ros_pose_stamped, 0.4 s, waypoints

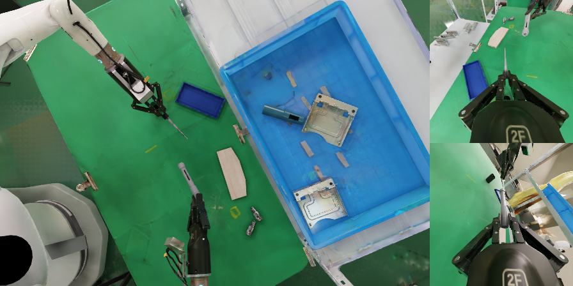R 402 -105 118, 35 90 -25, 57 0 82, 20. L 413 192 113, 25 -73 -64, -95 -33 0, 7. Camera 500 -25 1256, 3 5 -100, 91 -41 0
right_pose: {position: {x: 0.4018, y: -0.1048, z: 0.1177}, orientation: {x: -0.357, y: -0.705, z: -0.609, w: 0.057}}
right_gripper: {position: 0.0200}
left_pose: {position: {x: 0.4134, y: 0.1918, z: 0.1127}, orientation: {x: 0.737, y: -0.525, z: 0.346, w: 0.247}}
left_gripper: {position: 0.0072}

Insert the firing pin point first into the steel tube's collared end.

right_pose: {position: {x: 0.4017, y: -0.1048, z: 0.1175}, orientation: {x: -0.357, y: -0.706, z: -0.609, w: 0.057}}
right_gripper: {position: 0.0000}
left_pose: {position: {x: 0.3903, y: 0.1694, z: 0.1320}, orientation: {x: 0.695, y: -0.583, z: 0.324, w: 0.268}}
left_gripper: {position: 0.0000}
